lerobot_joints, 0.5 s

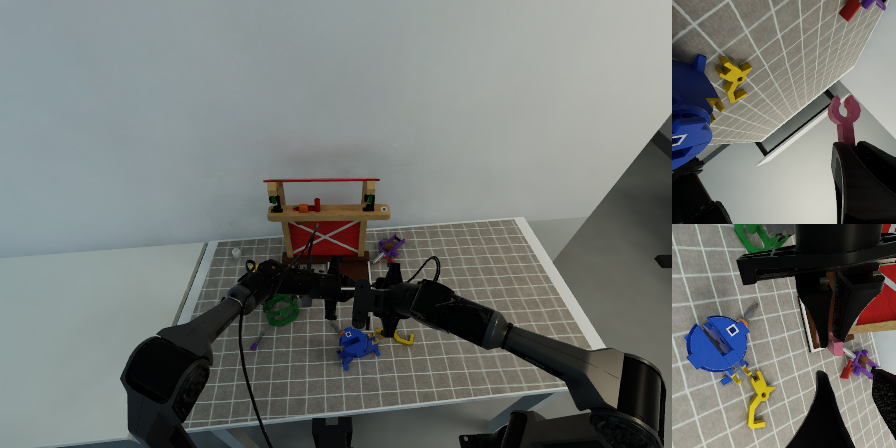R joints 54 79 -64 -26 44 -18, 277 -65 229, 61 25 -75, 80 -16 58, 27. L joints -25 100 -67 -73 42 -43, 328 -34 172, 19 -83 -52, 81 -16 57, 7. Camera -101 43 889, 67 -4 -75, -6 -100 0
{"right_j1.pos": 54.1, "right_j2.pos": 79.3, "right_j3.pos": -63.7, "right_j4.pos": -25.7, "right_j5.pos": 44.5, "right_j6.pos": -18.1, "right_grip.pos": 27, "left_j1.pos": -25.5, "left_j2.pos": 99.8, "left_j3.pos": -67.1, "left_j4.pos": -73.1, "left_j5.pos": 42.3, "left_j6.pos": -43.5, "left_grip.pos": 7}

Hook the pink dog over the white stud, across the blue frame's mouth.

{"right_j1.pos": 50.7, "right_j2.pos": 82.7, "right_j3.pos": -62.4, "right_j4.pos": -23.4, "right_j5.pos": 37.8, "right_j6.pos": -21.2, "right_grip.pos": 26, "left_j1.pos": -25.5, "left_j2.pos": 99.8, "left_j3.pos": -67.0, "left_j4.pos": -73.1, "left_j5.pos": 42.4, "left_j6.pos": -43.5, "left_grip.pos": 0}
